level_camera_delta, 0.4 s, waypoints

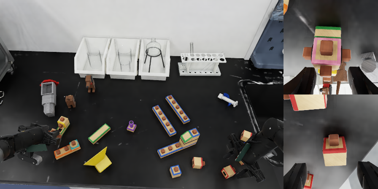R 320 704 274, -27 96 -7, 35 3 -94, 55. L -358 705 413, 22 71 67, -94 -2 33, 36. Camera 766, 0 76 65, 100 0 0

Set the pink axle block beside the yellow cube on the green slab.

R500500500500500500501 L498480484501502501501
